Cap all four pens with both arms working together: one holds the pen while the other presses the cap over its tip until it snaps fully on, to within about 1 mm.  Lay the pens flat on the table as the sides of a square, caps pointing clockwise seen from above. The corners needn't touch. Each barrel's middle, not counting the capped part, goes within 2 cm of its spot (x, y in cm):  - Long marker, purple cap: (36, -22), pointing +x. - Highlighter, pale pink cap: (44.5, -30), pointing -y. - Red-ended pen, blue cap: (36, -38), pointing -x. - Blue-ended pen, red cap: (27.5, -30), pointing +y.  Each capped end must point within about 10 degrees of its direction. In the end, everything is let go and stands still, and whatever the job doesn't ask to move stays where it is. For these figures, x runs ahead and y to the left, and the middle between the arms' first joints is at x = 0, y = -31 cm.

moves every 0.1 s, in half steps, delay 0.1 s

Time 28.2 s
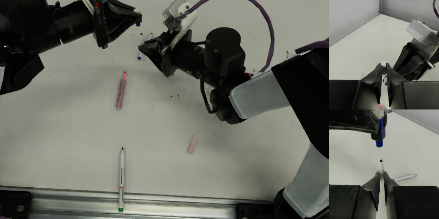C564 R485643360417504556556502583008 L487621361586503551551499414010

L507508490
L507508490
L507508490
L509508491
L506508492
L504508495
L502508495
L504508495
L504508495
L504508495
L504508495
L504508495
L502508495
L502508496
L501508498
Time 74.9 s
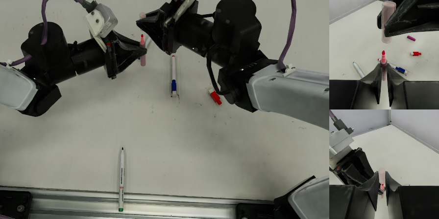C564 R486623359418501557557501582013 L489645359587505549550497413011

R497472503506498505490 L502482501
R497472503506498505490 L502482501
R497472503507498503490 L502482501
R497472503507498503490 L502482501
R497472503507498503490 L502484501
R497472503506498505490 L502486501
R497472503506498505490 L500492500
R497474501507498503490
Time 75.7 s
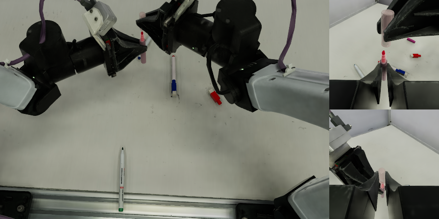C564 R486622359418501557557501582013 L489643359587503549549498413011

R497476501507498503490
R497478501507498503490
R497476501506498505490
R497476501506498505490
R497476501507498503490
R497478501505498502490
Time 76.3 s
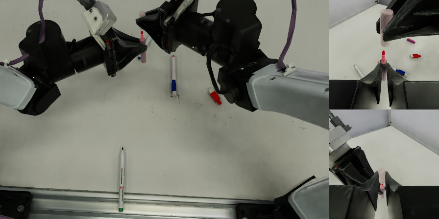C564 R486622360418500557557501582013 L489643359587503549549498413011

R497478501505498502490
R497478501505498502490
R498480499505498502490
R498482499
R498482499
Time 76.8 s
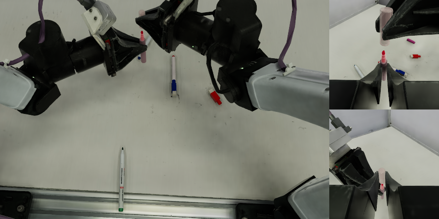C564 R486621360418500557557500582013 L489643359587503549550497413011

R498484499
R498484499
R498484499
R498484499 L501506498
R496484498 L501512498497500503490
R496484498 L500512500
R496484498 L500512500
R497486497 L501512498
R497486497 L500510500
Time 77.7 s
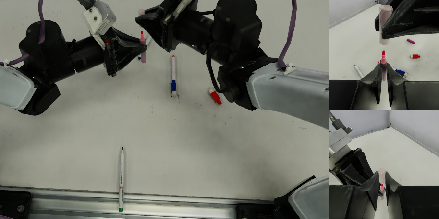C564 R485621360418500557557500582013 L489643359587503549549497413011

R497488497 L500512500
R497488497 L500512500
R497488497 L500512500
R497488497 L500512500
R497488497 L500512500
R497488497 L500512500
R499488497 L501510498
R500488500 L500510500
R500488500 L500508500
R500490500 L500506500
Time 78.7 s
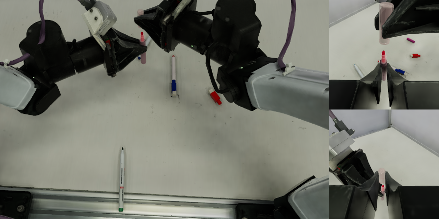C564 R485620359417499556556500583013 L489643359587504549549497413011

R501492498 L502506501
R501492498 L502504501
R501492498 L502504501
R503494499 L502504501
R503494499 L502504501
R502494501
R502494501
R502494501
R502494501
R502494501
R502494501
R502496501 L499494502501498498490
L499486502503498497490
L497478501504498495490
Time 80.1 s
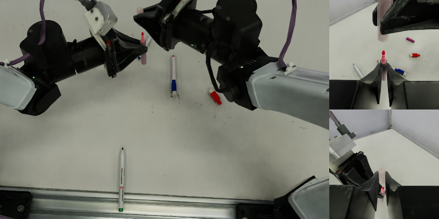C564 R485619359417498556556499583013 L489643359587504549549497413011

L497470501507498494490
L497462501510500493490
L496454500510498491490
L497456501510498491490
L497458501510498493490
L497468501507498494490
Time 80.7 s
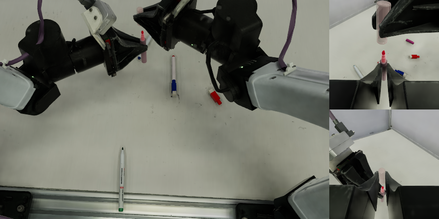C564 R485619359417498556556499583013 L489642359587503549549497413011

L497470501507498494490
L497472501507498494490
L497472501507500494490
L497472501507500494490
L497472501507498494490
L497472501507498494490
L497472501507498494490
L497472501507498494490
L497472501507498494490
L497472501507498494490
L497472501507498494490
L497472501507500494490
L497474501506500496490
L497480501504500495490
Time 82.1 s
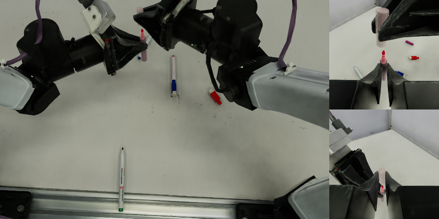C564 R485619359417498556556499583013 L489640358587501549549498413011

L497486501
R501504498 L497488501
L497488501
R501504498 L497488503
L497488501
L497488501
L497488501
L497488501
L497488503
R500504500 L497488503
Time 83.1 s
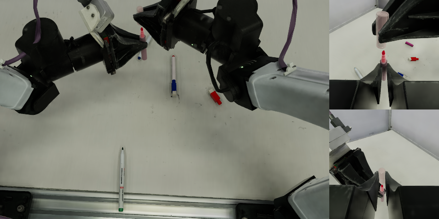C564 R485618359417497556556499583013 L489639358587501549549498413011

R500506500 L496488505503498497490
R500506500 L496488505
R500506500 L497488503
R500506500 L497488503
R502506501 L497488503
R502506501 L497488503
R500506500 L497488503
R500506500 L497488503
R500508500 L497490503
R502508501 L497492503
